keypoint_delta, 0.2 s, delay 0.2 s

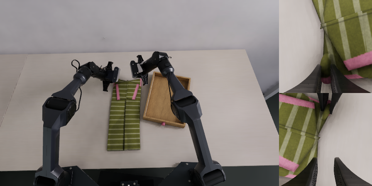R -34 825 542, -53 84 15, -20 -30 93, 24. L -151 865 536, 44 85 28, -18 39 -90, 12. Camera 887, -1 89 46, 100 1 0

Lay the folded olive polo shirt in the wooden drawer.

R498514498524511511526515503 L500500500502496510498505489
